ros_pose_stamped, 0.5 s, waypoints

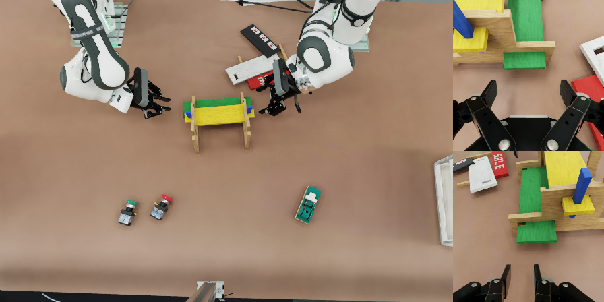R 364 -187 55, -16 68 -71, 99 9 -14, 32. L 345 149 43, 6 -71 -70, -100 -8 0, 89. Camera 891 38 1033, -34 -1 -94, -1 100 0
right_pose: {position: {x: 0.3639, y: -0.1874, z: 0.0554}, orientation: {x: -0.641, y: -0.667, z: -0.204, w: 0.319}}
right_gripper: {position: 0.0324}
left_pose: {position: {x: 0.3451, y: 0.1493, z: 0.0433}, orientation: {x: 0.677, y: -0.627, z: 0.284, w: 0.261}}
left_gripper: {position: 0.0886}

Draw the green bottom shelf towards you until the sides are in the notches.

right_pose: {position: {x: 0.3785, y: -0.1710, z: 0.0406}, orientation: {x: -0.642, y: -0.662, z: -0.215, w: 0.322}}
right_gripper: {position: 0.0325}
left_pose: {position: {x: 0.3462, y: 0.1492, z: 0.0405}, orientation: {x: 0.679, y: -0.626, z: 0.281, w: 0.261}}
left_gripper: {position: 0.0892}
